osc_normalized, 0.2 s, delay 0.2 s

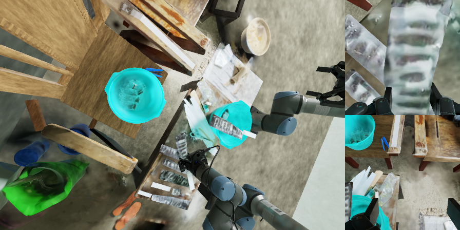R 380 -366 439, 49 -1 -87, 1 -100 2, 88. L 446 113 54, 0 0 -100, -70 -71 -1, 48. Camera 927 -9 722, -42 -7 -91, -80 -44 40

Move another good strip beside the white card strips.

[0.000, 0.000, 0.000, 0.000, 0.000, 0.000, -1.00, -0.031, -0.091, -0.010, -0.003, -0.007, 0.222, 0.83]
